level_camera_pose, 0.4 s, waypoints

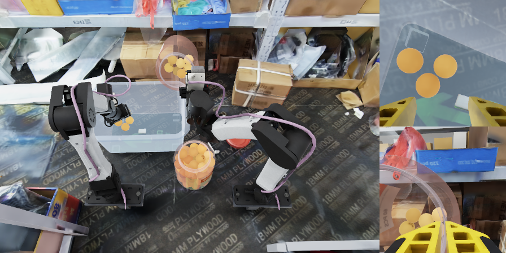R 12 586 559, -2 -9 100, 100 1 2, 4. L -323 879 570, 4 91 41, 91 -20 37, 48. Camera 1011, 0 86 50, 100 0 0
R503647390498491600600501502004 L419720392504591541591480537048

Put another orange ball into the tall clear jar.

R503647390498491600600501502000 L418743391504590542593482531047
